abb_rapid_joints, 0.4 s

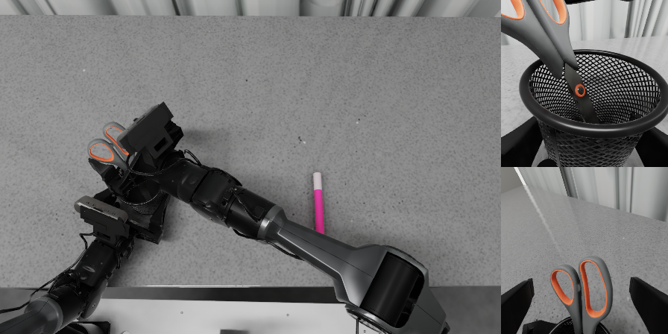R joints 59 113 -97 2 9 10, 319 206 163, 47 80 -38, 78 -58 -24, 99. L joints -24 75 -3 0 -55 -2, 269 190 45, 89 -37 -25, -38 -92 0, 84. Camera 53 -1 835, 32 -1 -95, -1 -100 1
T_ROB_R: MoveAbsJ [58.8,113.5,-96.8,1.9,9.3,10.0], vmax, fine, tool0;
T_ROB_R: g_MoveTo 98.7;
T_ROB_L: MoveAbsJ [-23.5,74.8,-2.8,-0.4,-54.8,-2.0], vmax, fine, tool0;
T_ROB_L: g_MoveTo 83.7;

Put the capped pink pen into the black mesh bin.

T_ROB_R: MoveAbsJ [57.8,103.6,-85.5,0.9,14.4,12.6], vmax, fine, tool0;
T_ROB_R: g_MoveTo 99.7;
T_ROB_L: g_MoveTo 42.2;
